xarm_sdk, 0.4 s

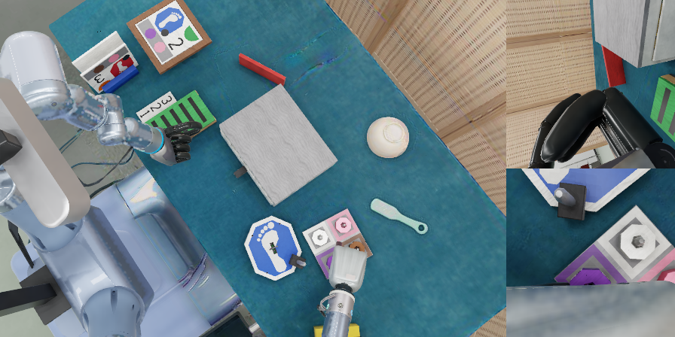R 450 -318 45, -19 22 -96, 76 65 -1, 39, tips -23 87 122, -41 118 146, -39 76 93, -50 75 74, -64 75 60. L 356 146 181, 94 14 -30, -31 8 -95, 21, tips 10 95 118, 34 111 147, 30 71 85, 43 79 70, 57 75 56. Camera 304 -154 1217, 10 14 -99, 82 -58 0
right.set_servo_cartesian([449.6, -318.4, 45.3, -179.6, -17.0, 130.3])
right.set_gripper_position(314)
right.move_thumb(-23.1, 87.4, 122.3)
right.move_index(-41.3, 117.7, 146.5)
right.move_middle(-39.1, 75.9, 92.7)
right.move_ring(-50.3, 75.3, 73.7)
right.move_little(-64.1, 75.0, 59.5)
left.set_servo_cartesian([356.4, 145.7, 180.6, -107.6, 6.6, -83.7])
left.set_gripper_position(169)
left.move_thumb(10.2, 95.5, 117.9)
left.move_index(33.7, 110.8, 147.1)
left.move_middle(29.6, 71.4, 85.3)
left.move_ring(42.5, 78.6, 69.8)
left.move_little(56.5, 74.9, 56.3)

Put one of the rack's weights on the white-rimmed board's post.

right.set_servo_cartesian([450.7, -314.9, 90.1, -180.3, -17.7, 130.3])
right.set_gripper_position(158)
right.move_index(-41.3, 117.3, 146.4)
right.move_middle(-39.1, 75.9, 92.6)
left.set_servo_cartesian([356.3, 145.5, 180.6, -107.6, 6.6, -83.7])
left.set_gripper_position(224)
left.move_thumb(9.9, 95.8, 117.1)
left.move_index(33.6, 110.6, 147.1)
